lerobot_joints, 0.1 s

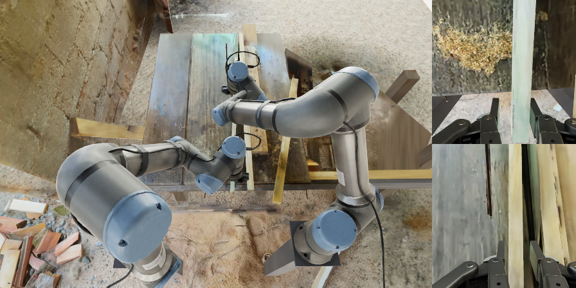R joints -52 -123 -99 -29 74 37, 683 -66 52, 42 -3 -91, -6 -100 1, 28. L joints -129 -97 -133 -40 90 -36, 231 -27 21, 0 0 -100, -6 -100 0, 32. Camera -175 25 1043, 50 1 -86, -1 -100 -1
{"right_j1.pos": -52.2, "right_j2.pos": -122.9, "right_j3.pos": -98.6, "right_j4.pos": -28.9, "right_j5.pos": 73.7, "right_j6.pos": 37.3, "right_grip.pos": 32, "left_j1.pos": -128.9, "left_j2.pos": -97.5, "left_j3.pos": -132.9, "left_j4.pos": -39.8, "left_j5.pos": 90.4, "left_j6.pos": -36.5, "left_grip.pos": 36}

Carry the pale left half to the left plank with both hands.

{"right_j1.pos": -52.4, "right_j2.pos": -123.9, "right_j3.pos": -98.5, "right_j4.pos": -28.0, "right_j5.pos": 73.7, "right_j6.pos": 37.3, "right_grip.pos": 32, "left_j1.pos": -129.6, "left_j2.pos": -98.0, "left_j3.pos": -132.4, "left_j4.pos": -39.8, "left_j5.pos": 90.4, "left_j6.pos": -36.6, "left_grip.pos": 37}
